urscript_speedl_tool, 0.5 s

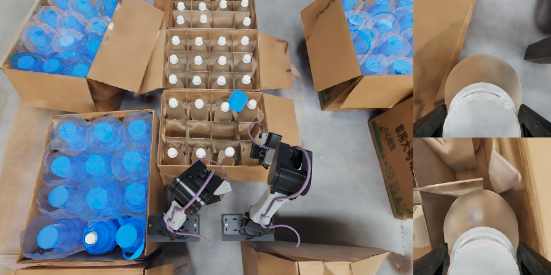R 278 996 279, 7 91 40, 98 0 -17, 57. L 50 1020 89, 38 92 13, 29 1 -96, 58. Camera 1388, 1 94 33, 100 -1 0

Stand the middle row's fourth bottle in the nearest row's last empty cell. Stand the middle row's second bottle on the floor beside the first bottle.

speedl(in_tool([-0.018, 0.001, 0.038, 0.00, 0.00, 0.00]), a=5) # right
rq_move(207) # right
speedl(in_tool([-0.017, 0.000, 0.032, 0.00, -0.01, 0.01]), a=5) # left
rq_move(203) # left
